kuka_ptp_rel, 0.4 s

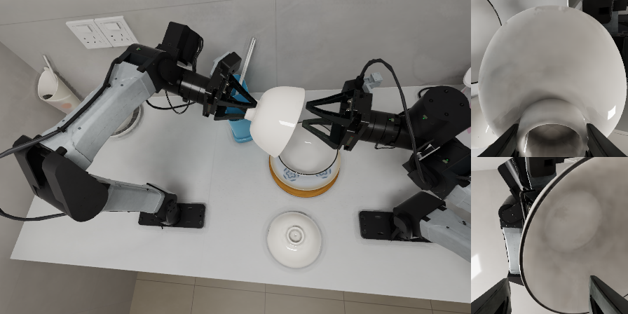R joints 34 39 25 17 -43 95, 153 -65 305, 22 97 4, -4 5 -100, 57. L joints -23 78 70 -60 69 -22, 188 62 283, -23 -91 -34, -9 -33 94, 45. Camera -114 -9 727, 39 18 -90, 8 -98 -16

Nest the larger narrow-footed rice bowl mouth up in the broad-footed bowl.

R: PTP_REL {A1 2.24, A2 2.49, A3 0.85, A4 1.21, A5 2.33, A6 -0.47}
R: GRIP(56.3)
L: GRIP(0.0)
